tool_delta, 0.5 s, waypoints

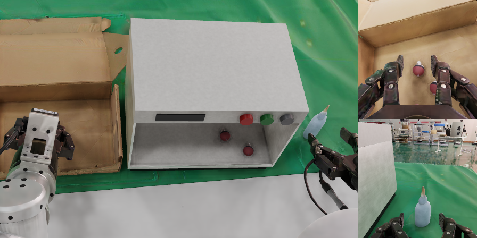R 421 821 518, -25 45 86, 96 0 28, 68. L -137 847 510, -8 60 80, 99 16 -3, 43. Camera 886, 12 83 54, 99 -14 0

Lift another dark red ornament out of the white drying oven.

R499504500499500500501 L500500500500500500501
